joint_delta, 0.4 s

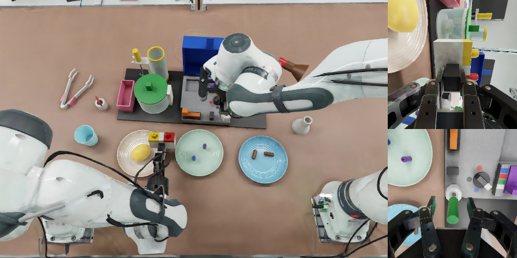R joints 26 10 27 -122 -6 132 -29, 336 -75 164, -2 0 -100, 100 -4 -2, 53. L joints -84 18 -20 -147 77 96 104, 166 157 124, 96 0 -26, 26 1 96, 22. Camera -81 26 1034, 34 1 -94, 0 -100 -1

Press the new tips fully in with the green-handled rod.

R492478491442497544507501 L500500500499500501500478
